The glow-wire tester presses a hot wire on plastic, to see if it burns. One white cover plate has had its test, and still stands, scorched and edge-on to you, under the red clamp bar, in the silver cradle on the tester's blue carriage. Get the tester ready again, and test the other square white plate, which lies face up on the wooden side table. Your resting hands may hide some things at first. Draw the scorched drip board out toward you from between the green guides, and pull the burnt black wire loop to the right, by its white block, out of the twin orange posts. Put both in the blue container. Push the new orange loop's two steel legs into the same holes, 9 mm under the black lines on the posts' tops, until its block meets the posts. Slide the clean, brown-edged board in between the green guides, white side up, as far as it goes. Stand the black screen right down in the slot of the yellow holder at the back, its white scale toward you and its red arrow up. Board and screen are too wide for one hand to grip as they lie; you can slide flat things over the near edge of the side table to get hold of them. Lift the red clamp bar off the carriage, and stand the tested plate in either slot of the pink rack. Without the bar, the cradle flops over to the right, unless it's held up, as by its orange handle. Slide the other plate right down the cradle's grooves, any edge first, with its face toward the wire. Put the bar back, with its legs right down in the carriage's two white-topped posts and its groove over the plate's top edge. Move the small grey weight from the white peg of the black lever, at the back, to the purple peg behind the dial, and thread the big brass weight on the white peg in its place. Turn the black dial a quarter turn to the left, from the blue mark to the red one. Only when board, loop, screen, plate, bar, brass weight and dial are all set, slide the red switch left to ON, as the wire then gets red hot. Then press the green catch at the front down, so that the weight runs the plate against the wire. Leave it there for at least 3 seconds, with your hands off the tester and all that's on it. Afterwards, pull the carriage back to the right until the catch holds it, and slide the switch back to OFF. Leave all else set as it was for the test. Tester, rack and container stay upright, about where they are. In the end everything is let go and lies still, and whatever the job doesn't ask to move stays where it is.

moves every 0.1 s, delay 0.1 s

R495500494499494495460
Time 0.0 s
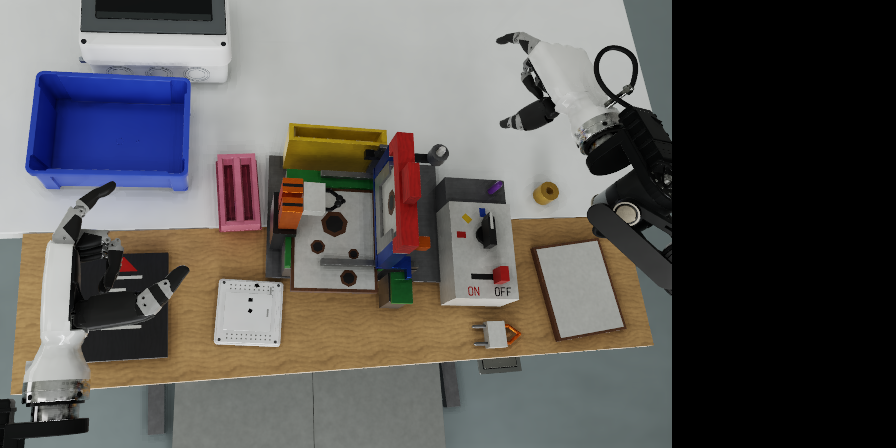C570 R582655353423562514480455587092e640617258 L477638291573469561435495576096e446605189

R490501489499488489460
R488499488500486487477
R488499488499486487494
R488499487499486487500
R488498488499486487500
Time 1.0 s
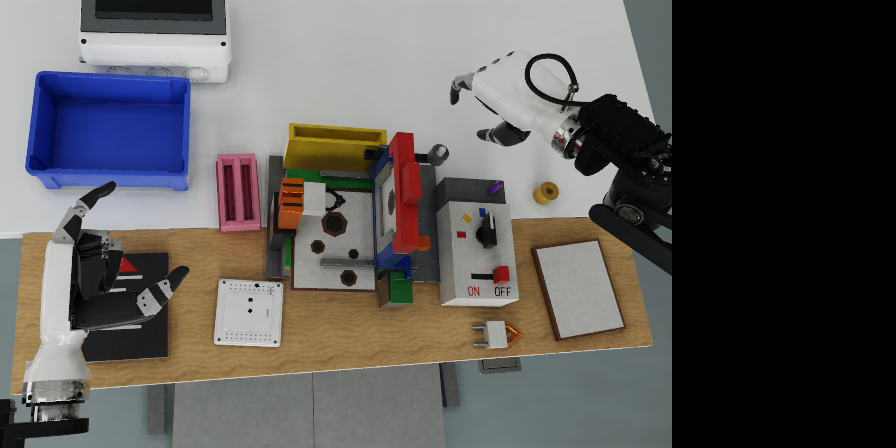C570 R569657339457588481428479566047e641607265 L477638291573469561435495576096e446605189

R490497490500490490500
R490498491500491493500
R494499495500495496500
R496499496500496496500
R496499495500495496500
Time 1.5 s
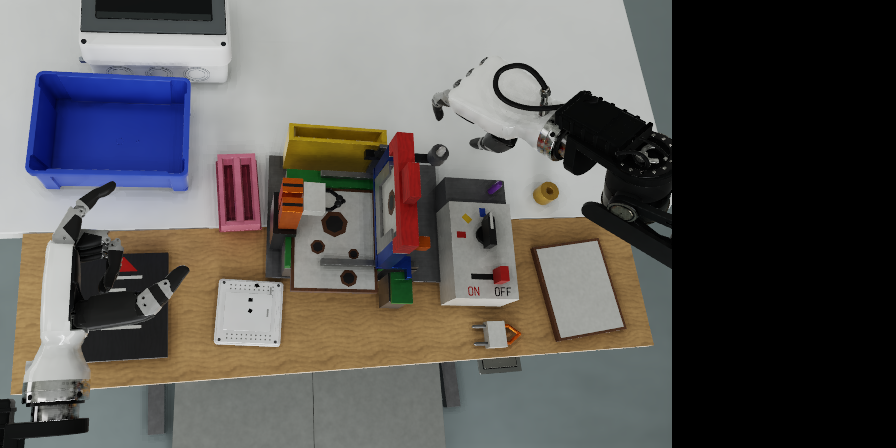C570 R566657334473593475417491555047e639603269 L477638291573469561435495576096e446605189

R495499495500495496500
R495500495500495495500
R495499494500495495500
R495499495500495496500
R497499498500497498500
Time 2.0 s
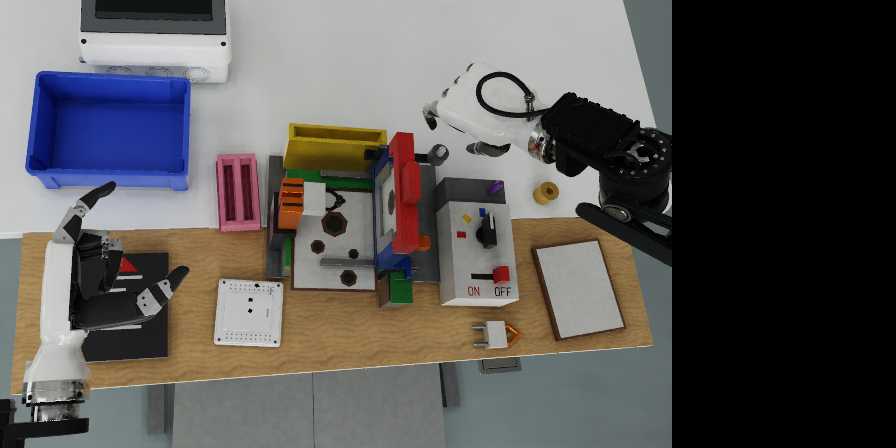C570 R564657332482595473412498548047e637601270 L477638291573469561435495576096e446605189

hold
hold
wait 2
R499508498
R499514497
R499512497
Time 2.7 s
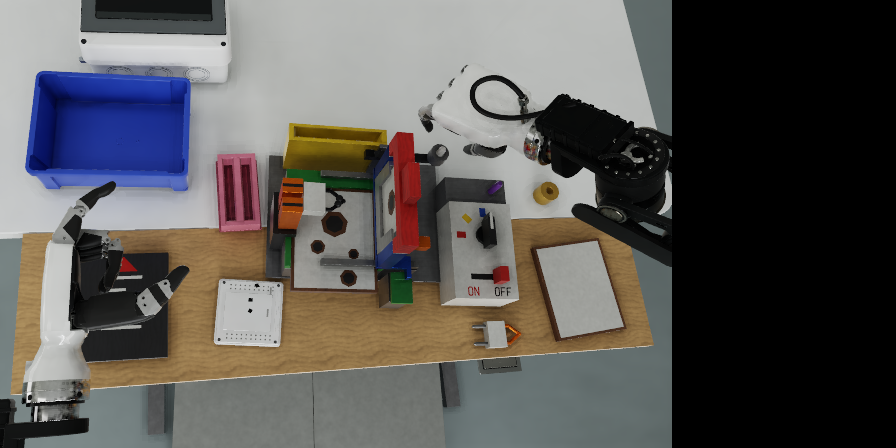C570 R563658331485595472411499546047e637601271 L477638291573469561435495576096e446605189

R500510498
R499510499
R500510498
R499506499
R500506499
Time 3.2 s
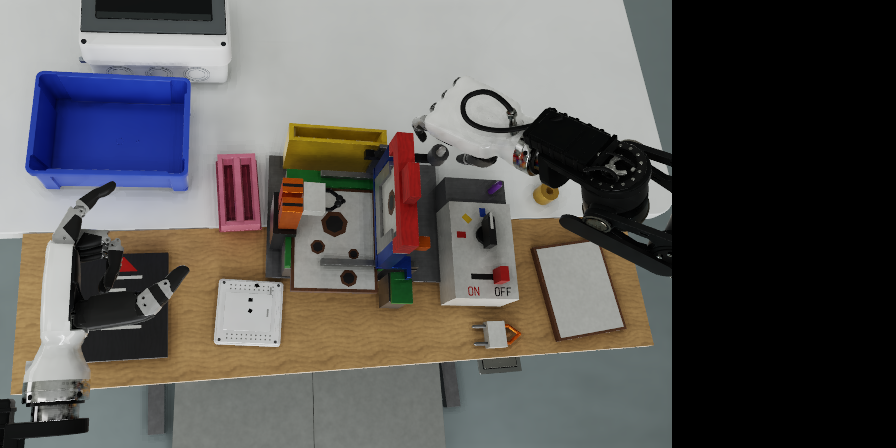C570 R562663330485595472411499546047e636603270 L477638291573469561435495576096e446605189

R500507498
R500508498
R499508499
R500505499
R500502499
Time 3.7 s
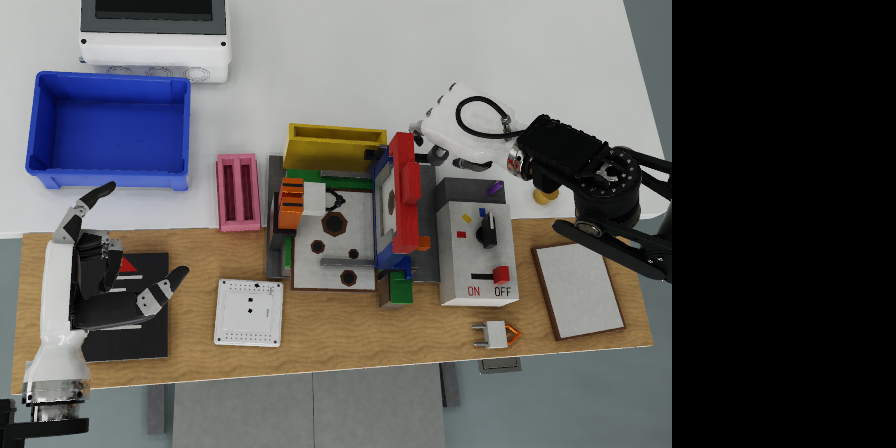C570 R562665330485595472411499546047e635605270 L477638291573469561435495576096e446605189

hold
hold
R500501499499500500460
R500501499499500500460
R500500500500500500480
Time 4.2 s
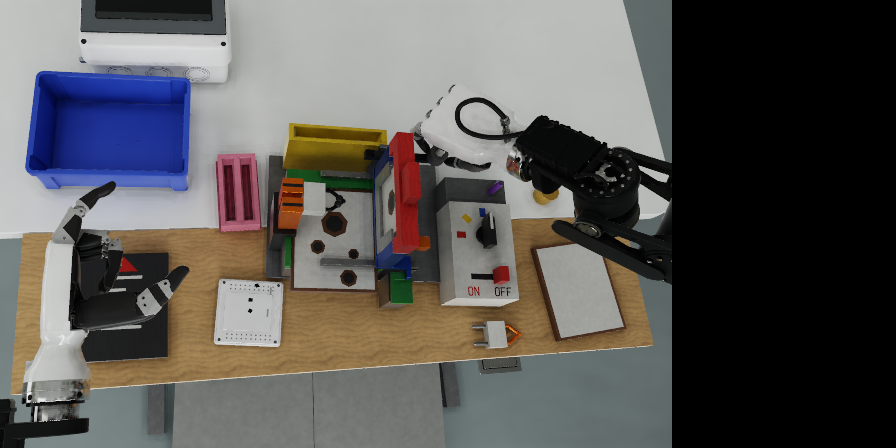C570 R562666330485595472411500546023e635605270 L477638291573469561435495576096e446605189

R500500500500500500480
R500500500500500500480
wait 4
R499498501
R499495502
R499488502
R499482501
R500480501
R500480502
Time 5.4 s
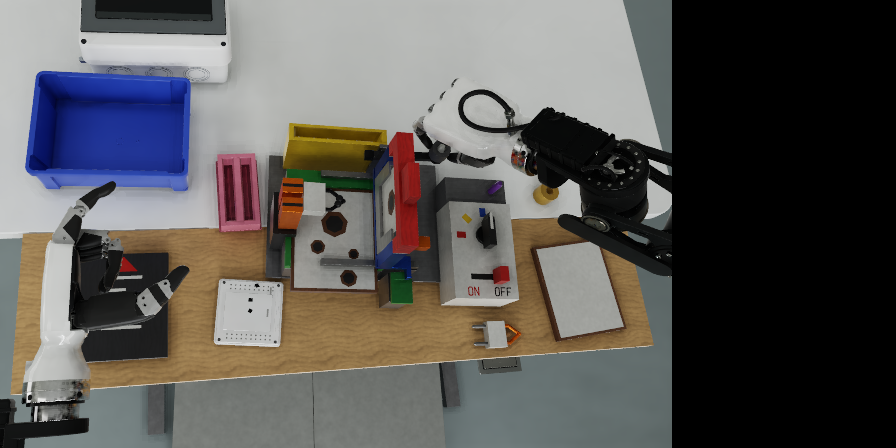C570 R562661331485595472411500546022e636603270 L477638291573469561435495576096e446605189

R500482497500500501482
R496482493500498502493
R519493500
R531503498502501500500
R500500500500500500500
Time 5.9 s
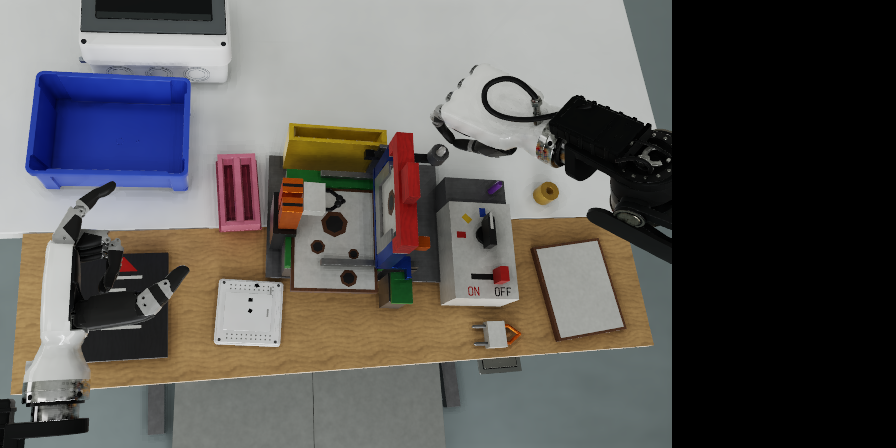C570 R566654330484595473411498546000e640600270 L477638291573469561435495576096e446605189

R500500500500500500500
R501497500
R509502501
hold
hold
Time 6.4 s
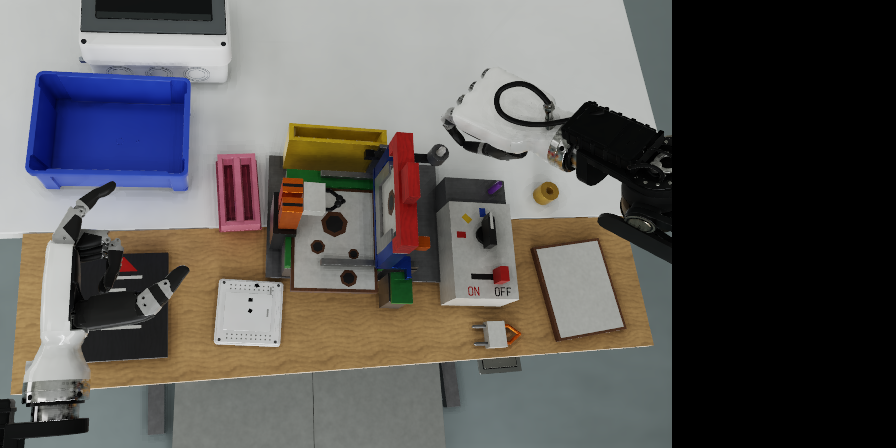C570 R568655330484595474411498546000e642600269 L477638291573469561435495576096e446605189

hold
R497501502500500500540
R494502503499500500540
R492502503499500500527
R495501501499500499510
R496501501499500499506
R495501502
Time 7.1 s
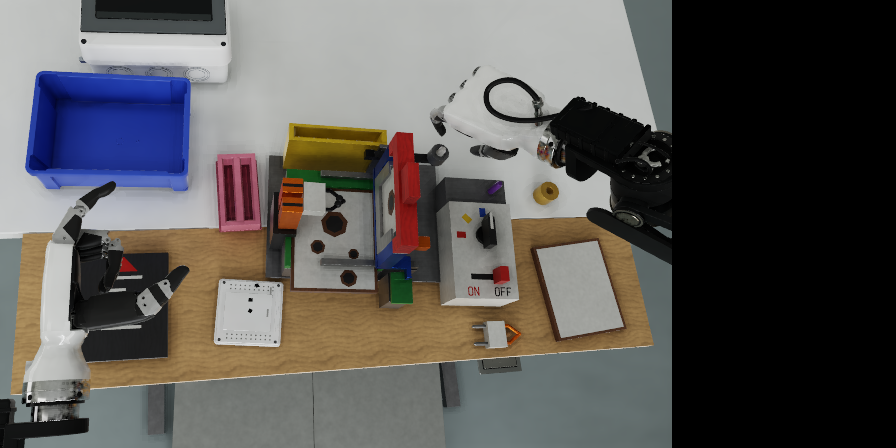C570 R566656330484595473411499546038e640600270 L477638291573469561435495576096e446605189

R494502502
R494502502
R496501502
hold
hold
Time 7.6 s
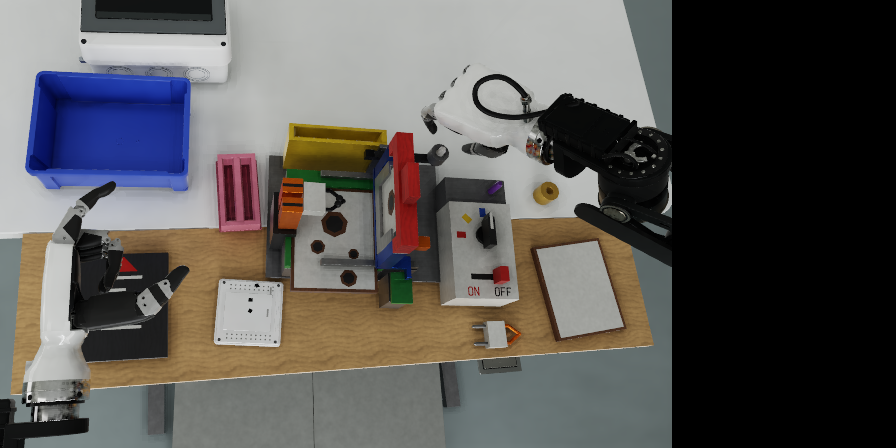C570 R563657331484595472411499546038e637601271 L477638291573469561435495576096e446605189

hold
R499507499499499500500
R498513498
R499512497
R499511497
R499510498
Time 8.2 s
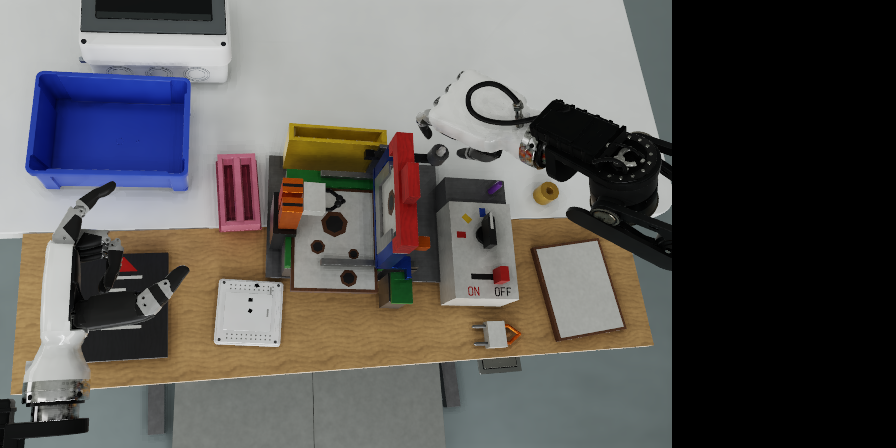C570 R563660331485595472411499546038e636602271 L477638291573469561435495576096e446605189

R499510497
R500506498
R500506498
R500507499
R500508498
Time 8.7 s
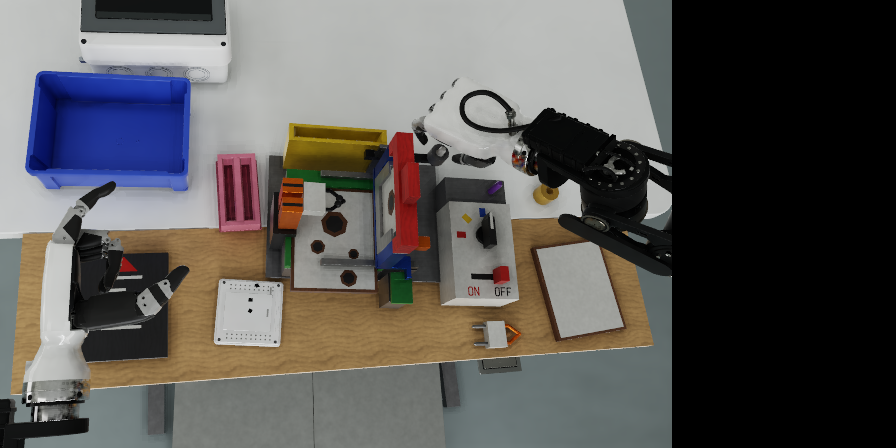C570 R562663330485595472411499546038e636604270 L477638291573469561435495576096e446605189

R500507498
R500505498
R500503499
hold
hold
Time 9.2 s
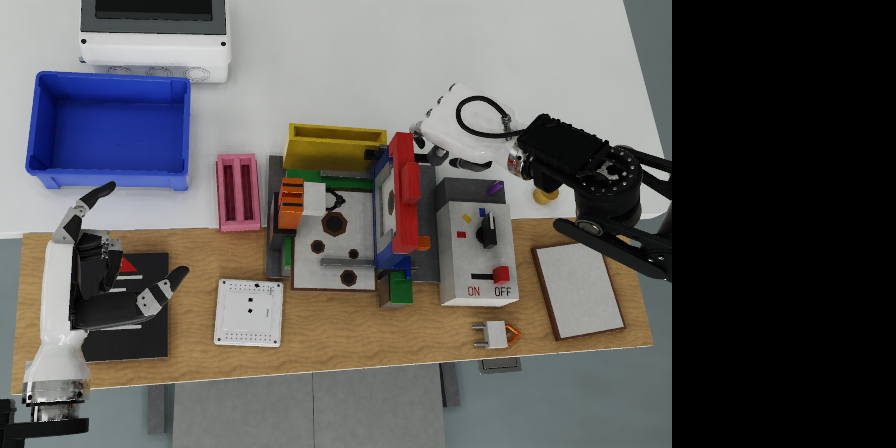C570 R562665330485595471411499546038e635605270 L477638291573469561435495576096e446605189

hold
R501501499500500500460
R500501500500500500460
R499500500500500500480
R500500500500500500480
R500500500500500500480
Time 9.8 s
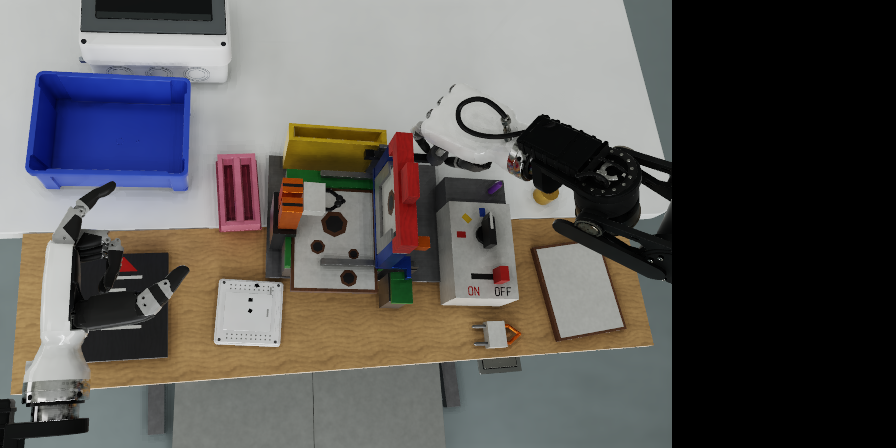C570 R562666330485595471411499546023e635605270 L477638291573469561435495576096e446605189

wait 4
R500498500
R499497500
R499495501
R499493501
R500492501
R500492501
R500494501
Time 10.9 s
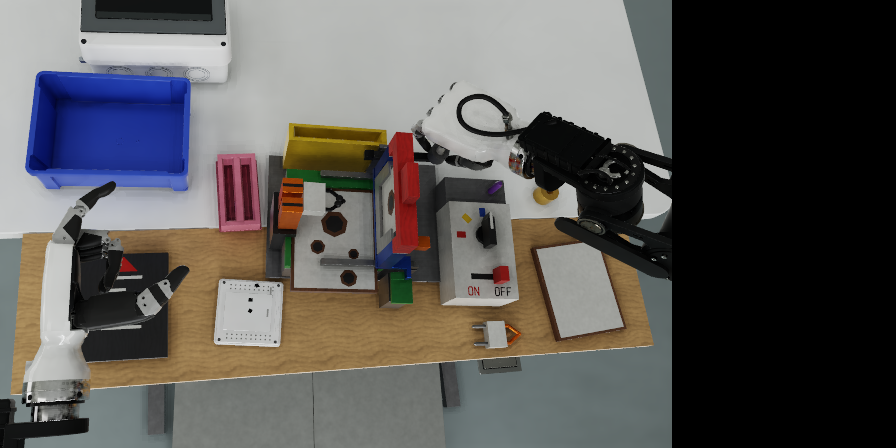C570 R562664330485595471411500546023e635604270 L477638291573469561435495576096e446605189

R500496501
R500496501
R500496501
R500496501
R500496501
R500496501
R500497501
R500497501
R500497501
R500497501
R500497501
R500498501
R500498501
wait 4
R500497501
R500494500
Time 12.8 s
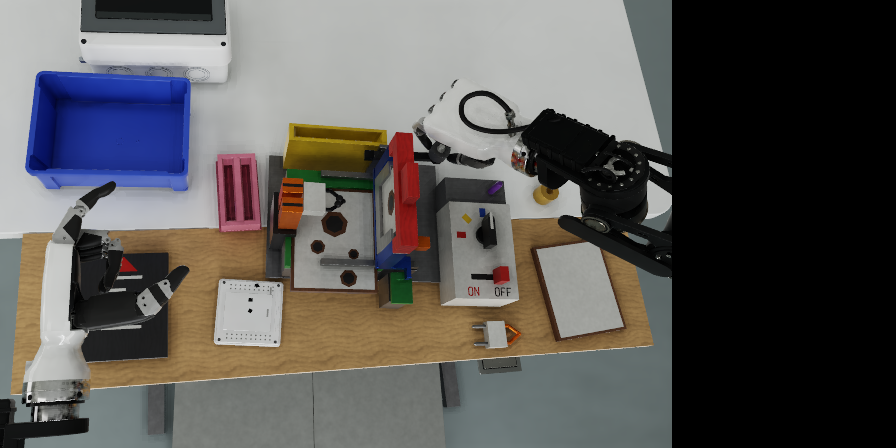C570 R562663330485595471411500546023e636604270 L477638291573469561435495576096e446605189

R500492500
R500492501
R500496500
hold
hold
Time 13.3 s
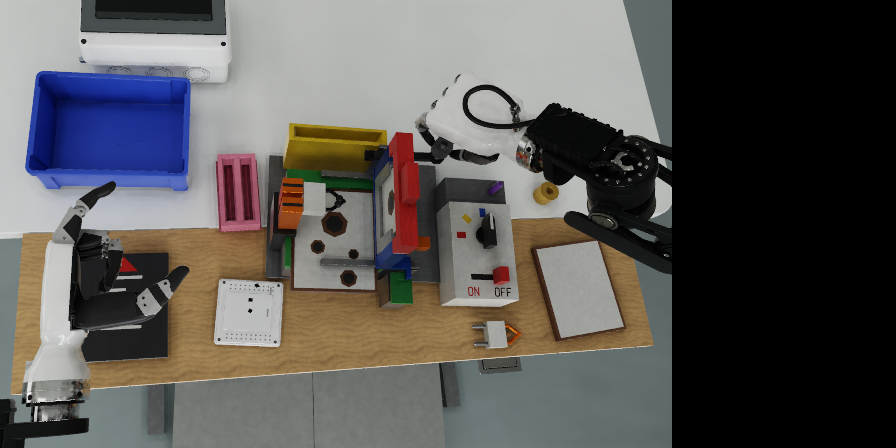C570 R562660330485595471411499546023e636602271 L477638291573469561435495576096e446605189

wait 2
R500497500
R500493500
R499491500
R499491500
R502489500
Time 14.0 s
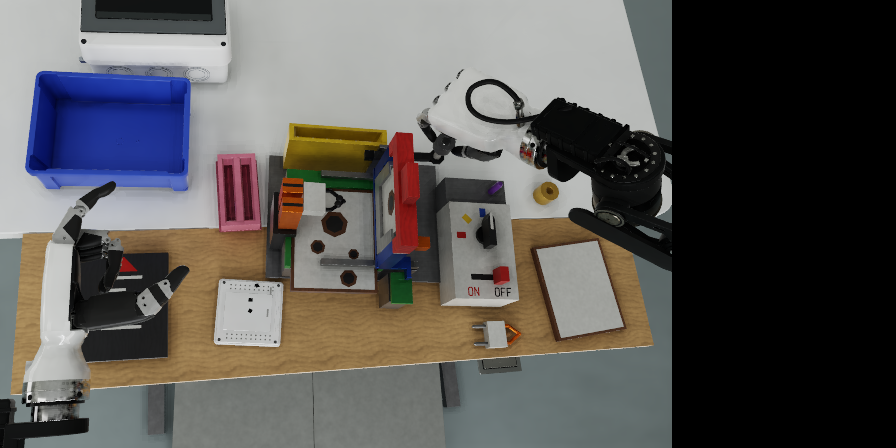C570 R562657330485595471411499546023e636602271 L477638291573469561435495576096e446605189

R504487499
R518497497
R530507496
R524510496
R522514495
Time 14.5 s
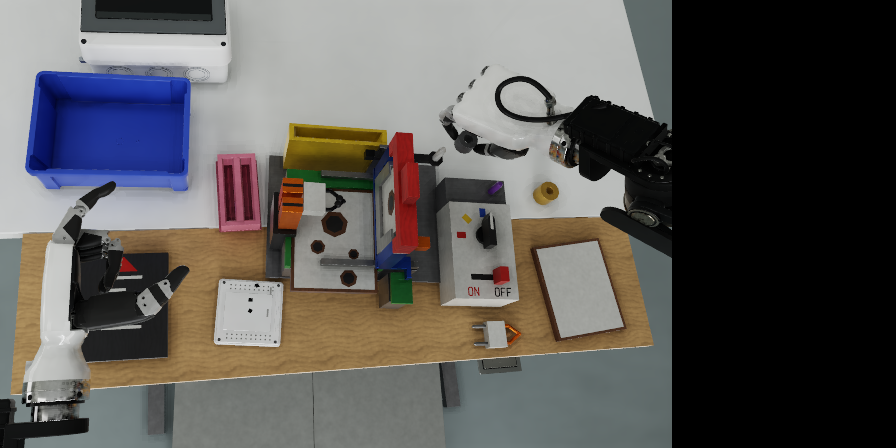C570 R567654329484595472411498546023e642599269 L477638291573469561435495576096e446605189

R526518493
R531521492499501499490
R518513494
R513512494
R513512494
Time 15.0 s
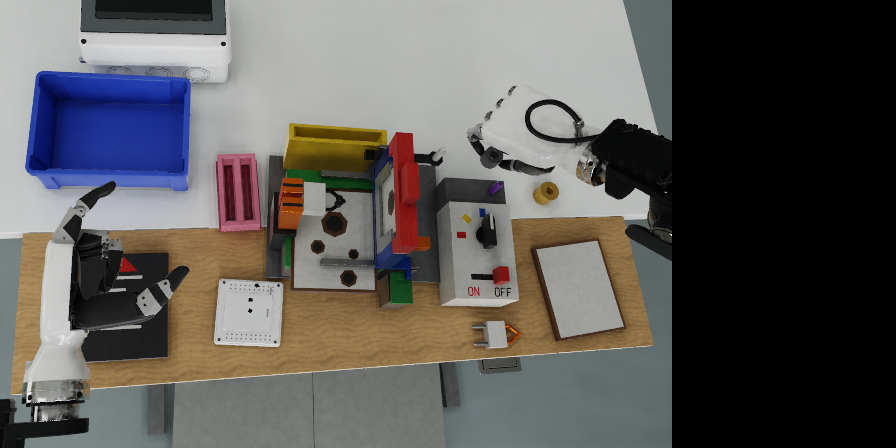C570 R579660328484595472411499546023e650599263 L477638291573469561435495576096e446605189

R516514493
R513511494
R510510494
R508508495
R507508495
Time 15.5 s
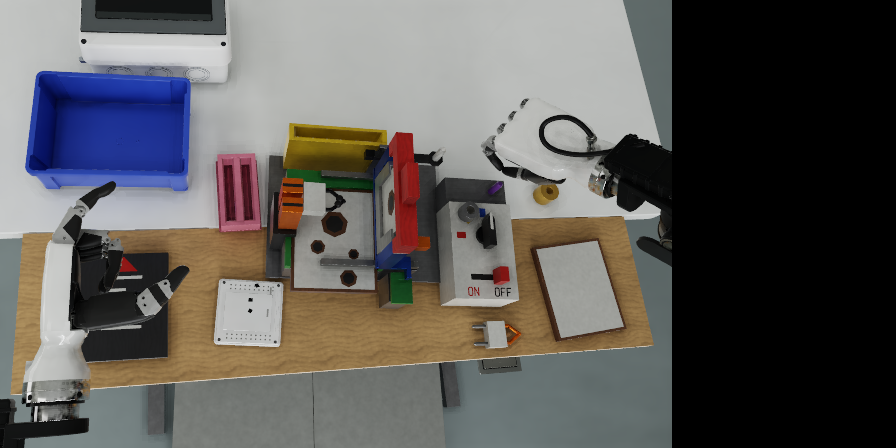C570 R584664326484595472411499546000e653599261 L477638291573469561435495576096e446605189

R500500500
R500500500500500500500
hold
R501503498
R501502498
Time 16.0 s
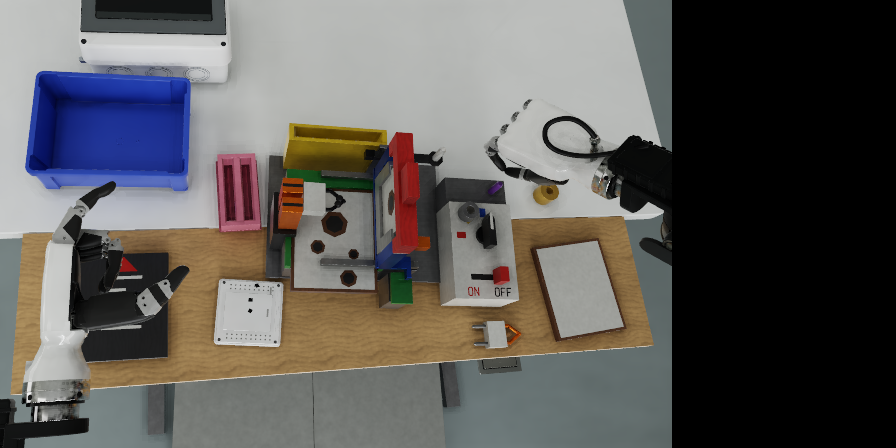C570 R585664326484595473411498546000e653599260 L477638291573469561435495576096e446605189

R501502498
R501503498
R501503498
R500502499
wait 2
R490502491500492499540
R480503483499484498540
R484501489499489499526
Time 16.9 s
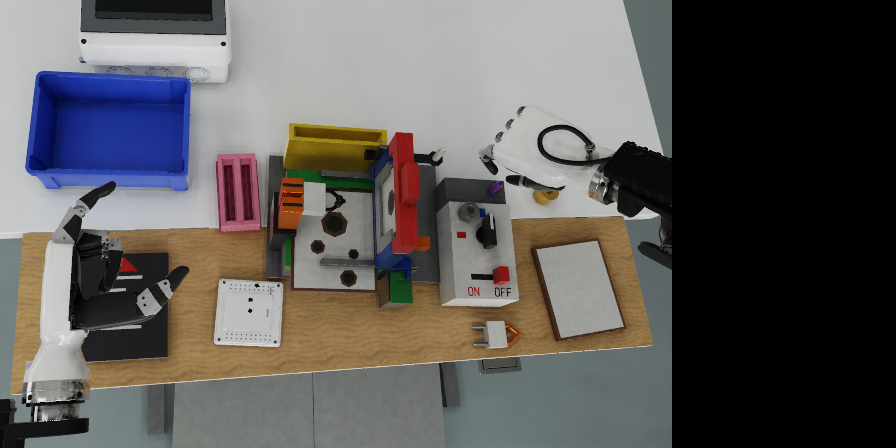C570 R583665323487595471408500539023e653599260 L477638291573469561435495576096e446605189

R486501495501489500508
R484505494501484500505
R489503496500489500500
R491502499500489500500
R489503499501483501500
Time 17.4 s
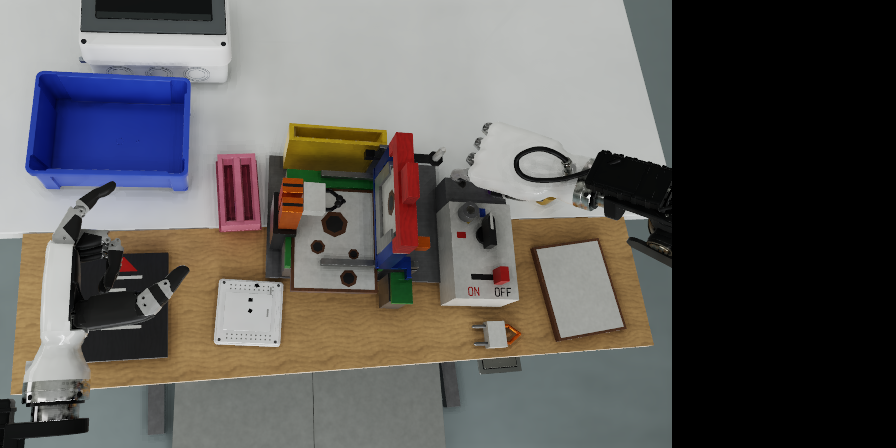C570 R577667319494595469402500520036e651598263 L477638291573469561435495576096e446605189

R492502500501489501500
R497500500500489500500
R497499498500483500500
R500498498500482500500e492486511
R502498496500484500500e493485511
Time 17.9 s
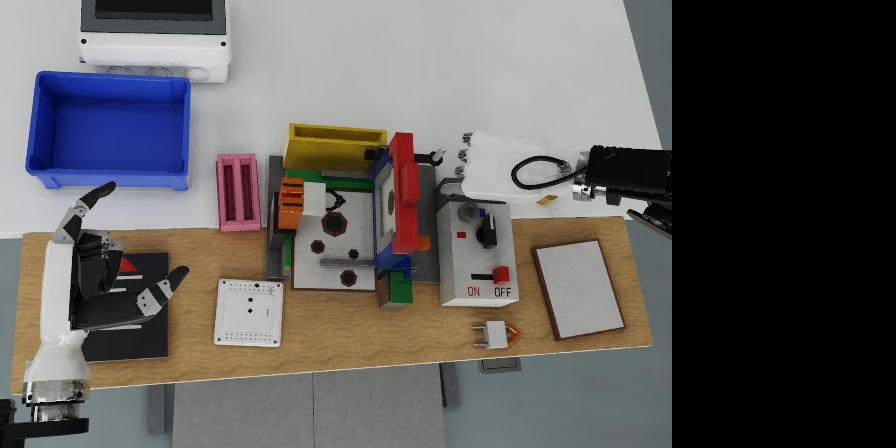C570 R573668317503595468401499489036e648597266 L477638291573469561435495576096e446605189

R503496499501489499500
R502497499501491500500
R503499498501490500500
R505500498501490499500e494488507
R503499498501491500500e493486508
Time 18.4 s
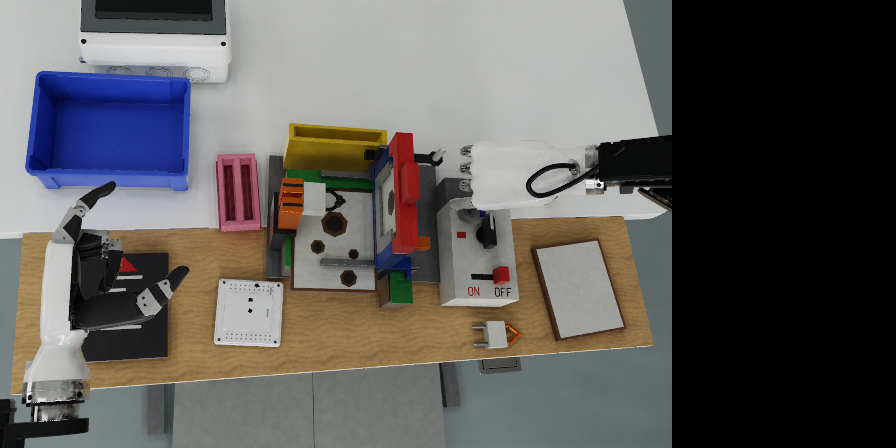C570 R575668314510595470405499468036e646593269 L477638291573469561435495576096e446605189

R502497501501495500500
R500498502
hold
hold
hold
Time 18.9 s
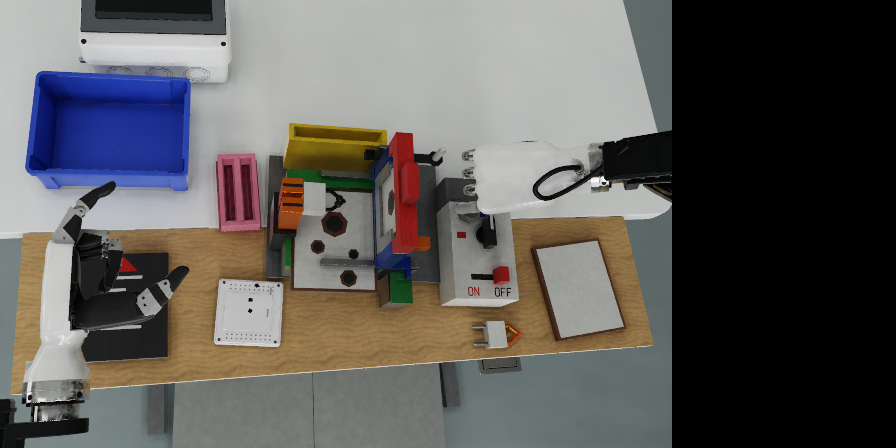C570 R576668314512595471407500463036e644590271 L477638291573469561435495576096e446605189

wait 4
R500507499
R500512499501501500500
R500514498
R500508498e494496504
R500507499e494494505
R501506502
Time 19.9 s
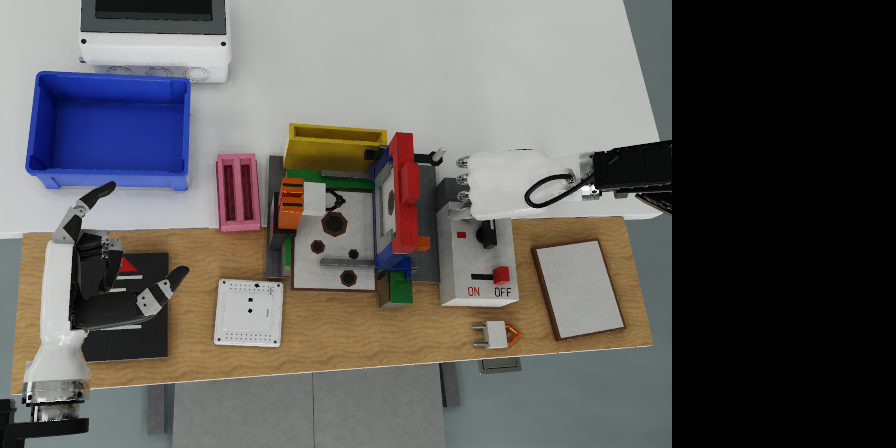C570 R576672314511595471407500463036e643591271 L477638291573469561435495576096e446605189

R500507500
R501507499
R501507498
R501508498
R501506499e495498503
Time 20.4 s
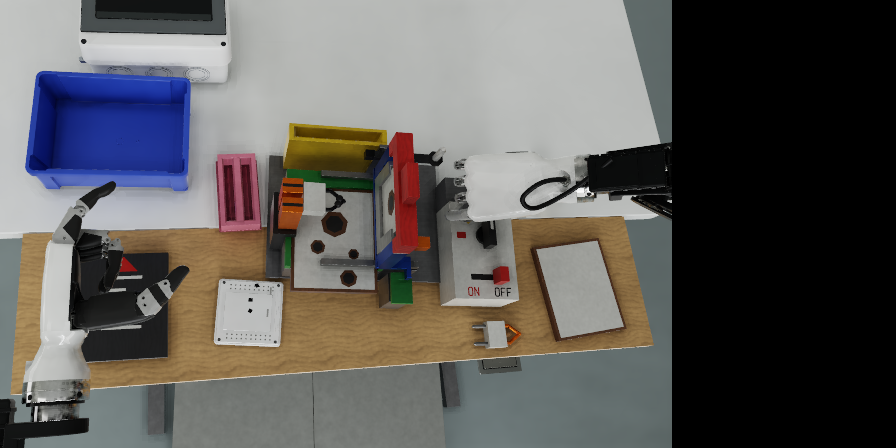C570 R576675314511595472407500463036e641591272 L477638291573469561435495576096e446605189

R501503499e496496503
hold
hold
hold
hold
R500500500500500500476
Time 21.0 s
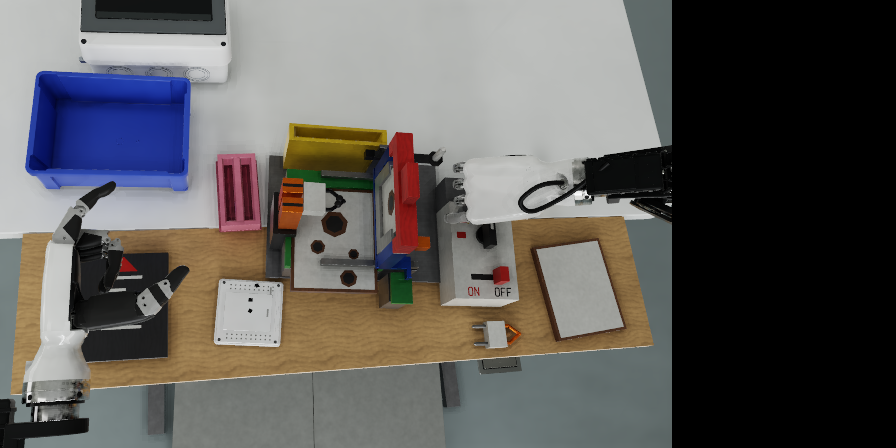C570 R576676314511595472407500463036e640591273 L477638291573469561435495576096e446605189

R500500500500500500476
R500500500500500500489
R500500500500500500495
R500500500500500500495
R500500500500500500495
R500500500500500500505
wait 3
R500499500
R500498500
R500497500
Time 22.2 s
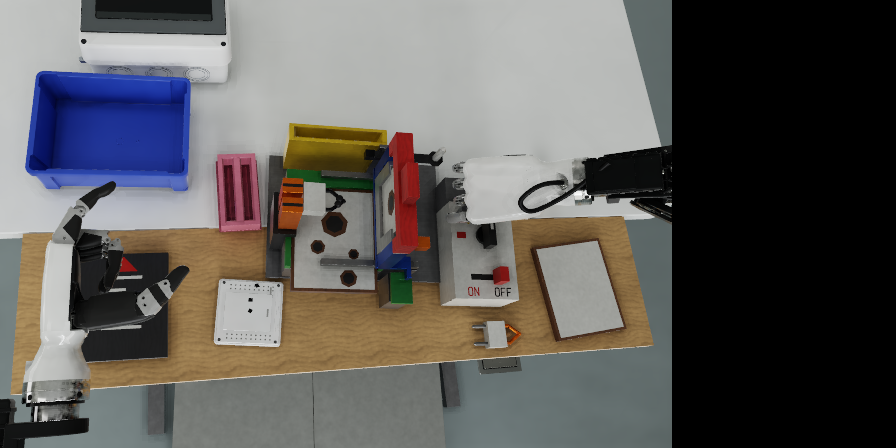C570 R576676314511595472407500463024e640590273 L477638291573469561435495576096e446605189

R500497501
R500498501
hold
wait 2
R501493501
R501487500
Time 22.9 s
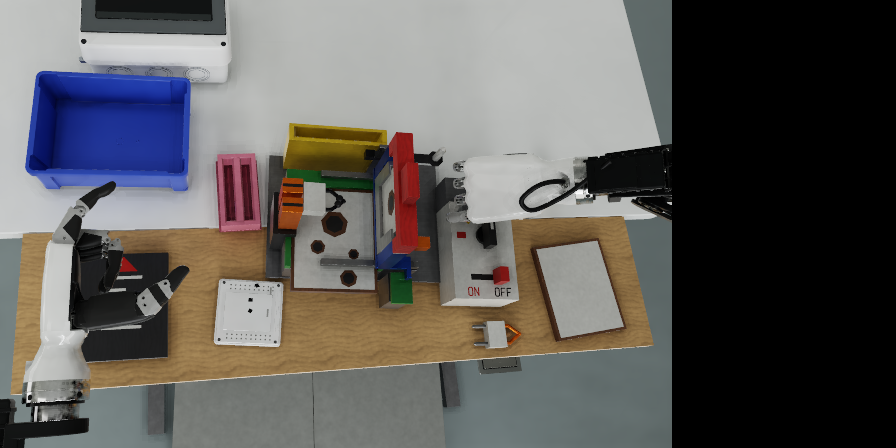C570 R576675314511595472407500463024e641589273 L477638291573469561435495576096e446605189

R499485503500502500500
R498486505500504499500
R497489509501510499500
R496493513502515500500
R499496512501516500500e502493500
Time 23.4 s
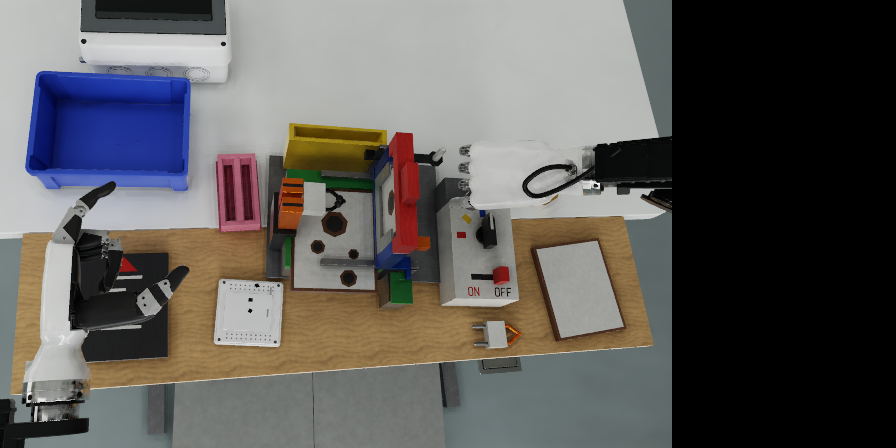C570 R575669316509595471404501474024e643585272 L477638291573469561435495576096e446605189

R501497510501517500500e502494499
R506497509501517499500
R508497506500517500500
R511495506500517501500
R513494503500517501500
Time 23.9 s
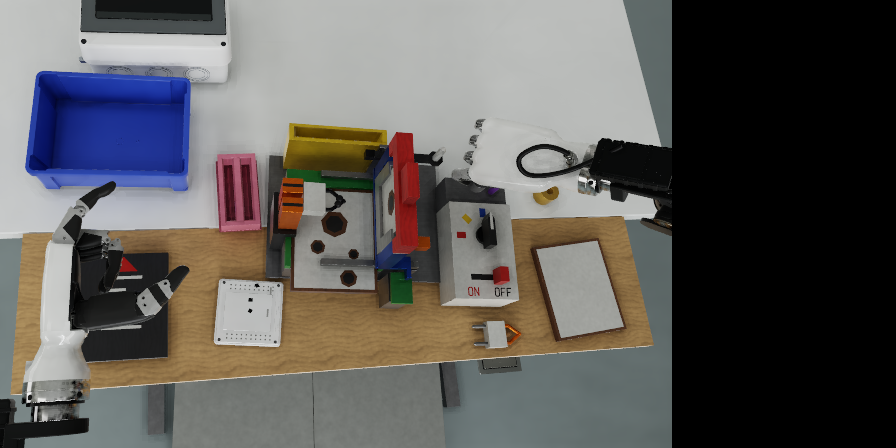C570 R576667322501596471400502502024e645583271 L477638291573469561435495576096e446605189

R515494503500517501500
R514496502500514501500
R511498501500511500500
R508501501500508500500
R507504501499506500500
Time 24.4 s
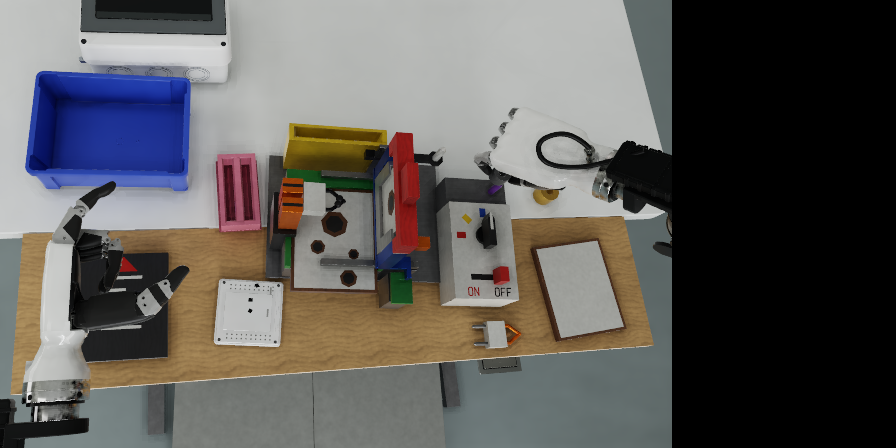C570 R583664324491596472405500531024e650582268 L477638291573469561435495576096e446605189

R507505500499506500500
R506504501500506500500
R506504500499505500500
R506504500499505500500
R504503501500504500500
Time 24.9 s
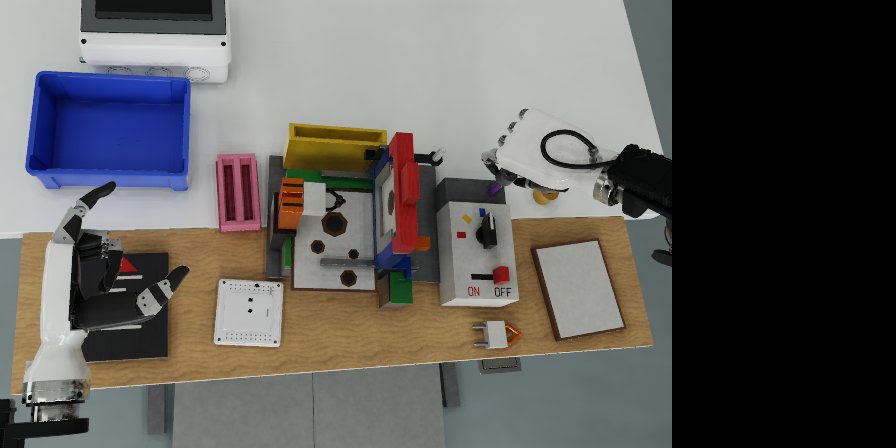C570 R586666324489595472408501540024e650583268 L477638291573469561435495576096e446605189

R502502499
hold
hold
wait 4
R500504500
R500507499499500501500
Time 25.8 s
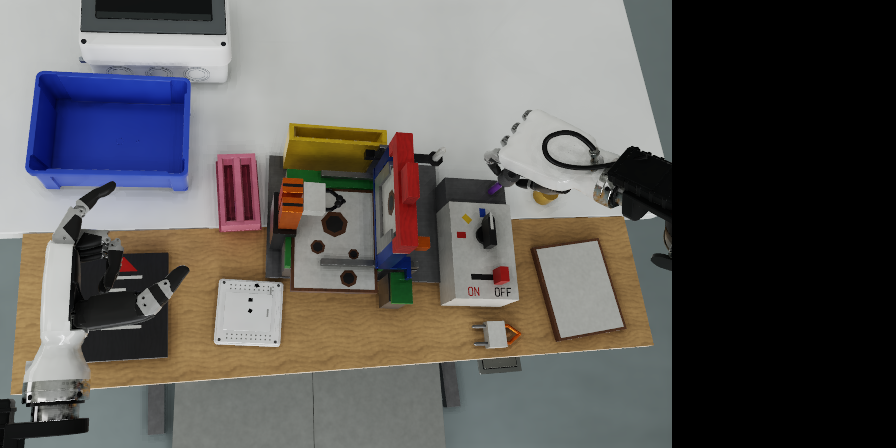C570 R587667324488595473409501542024e651584267 L477638291573469561435495576096e446605189

R499507498
R499506498
R499507499
R500506500
R500506499
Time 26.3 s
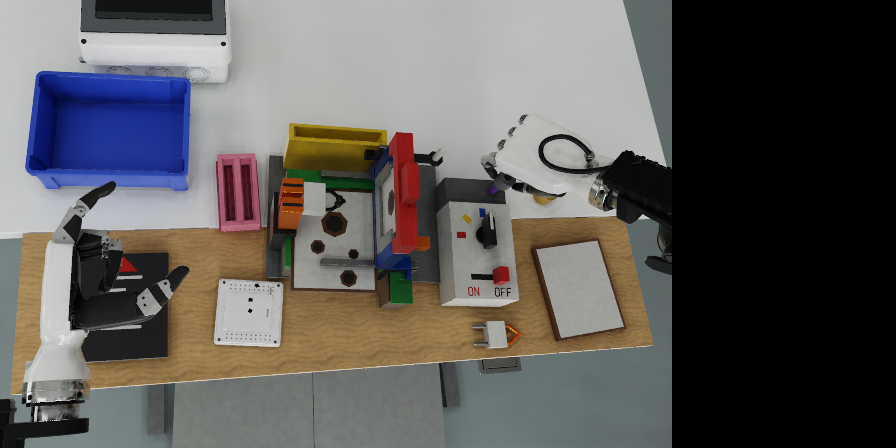C570 R587670324487595472410500543024e650585267 L477638291573469561435495576096e446605189

R500507499
R500506499
R500503499
hold
hold
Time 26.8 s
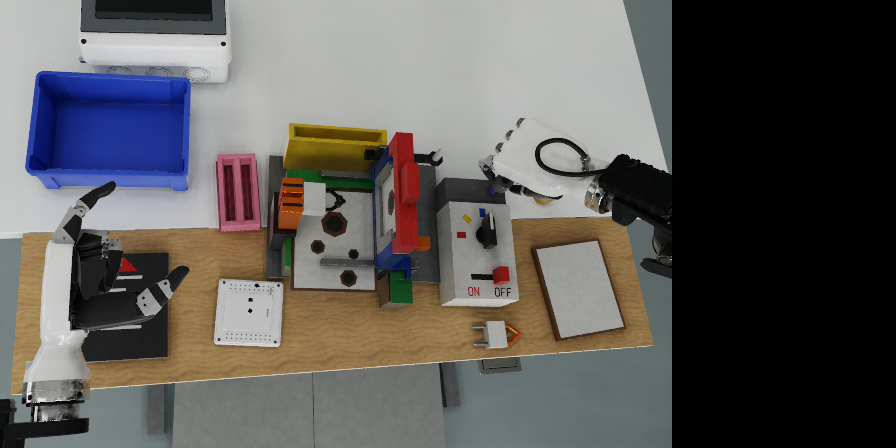C570 R587672324487595472410500543024e650587268 L477638291573469561435495576096e446605189

hold
R500506499
R500510499
R500509499
R500508499
R500508499
R500508499
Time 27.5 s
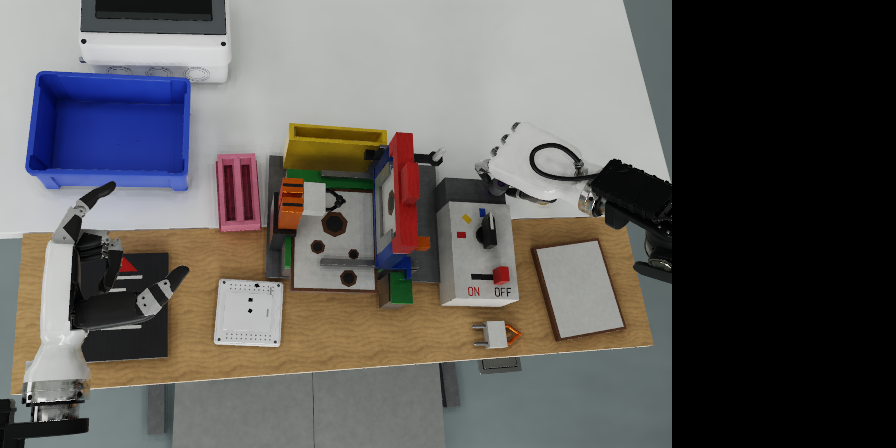C570 R587675324487595472409500542024e649589268 L477638291573469561435495576096e446605189

R500506499
R500507499
R500508499
R500505499
R500502499
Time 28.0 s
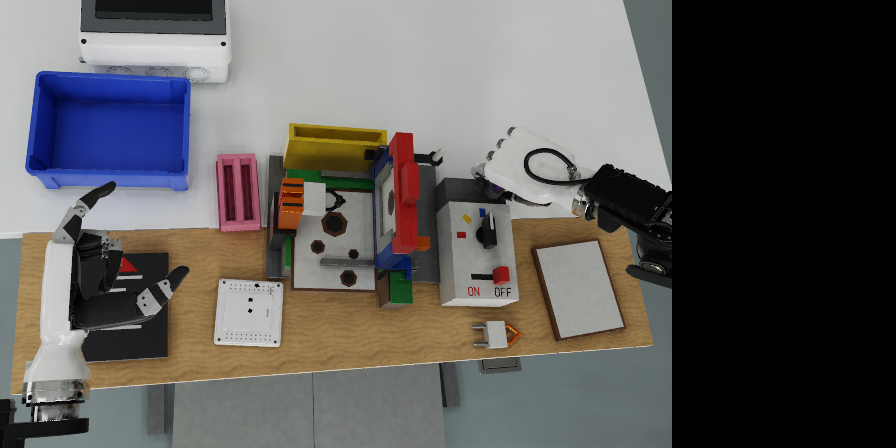C570 R587678324487595472409500542024e648591268 L477638291573469561435495576096e446605189

hold
hold
hold
R500501499499500500516
R500501499499500500516
R500500500500500500508
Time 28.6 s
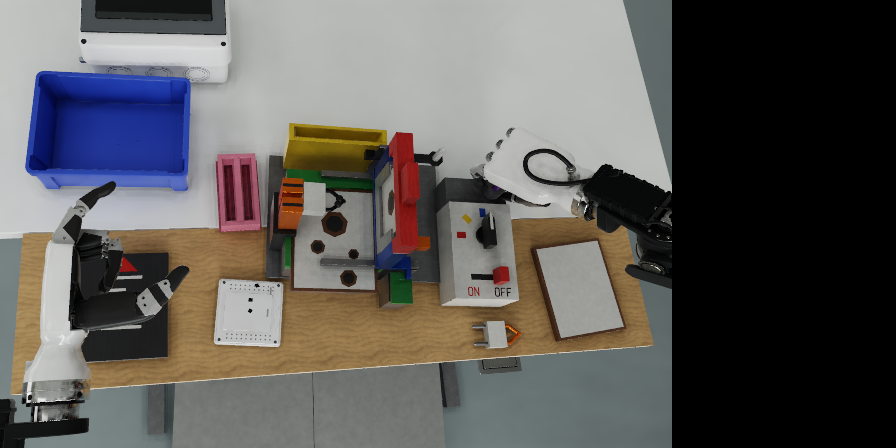C570 R587678324487595472409500542027e648590268 L477638291573469561435495576096e446605189

hold
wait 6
R500488501
R501476502
R500472503499501501500
R498475502498502502500
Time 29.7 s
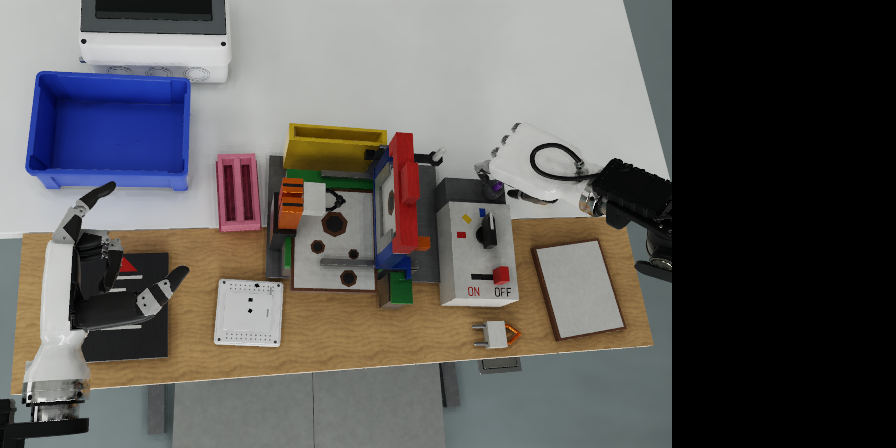C570 R587674323487595471409500542030e649588268 L477638291573469561435495576096e446605189

R491482495495506506500
R485488489491509509500
R483492484489509510500
R483493482488509511500
R483493480487509511500
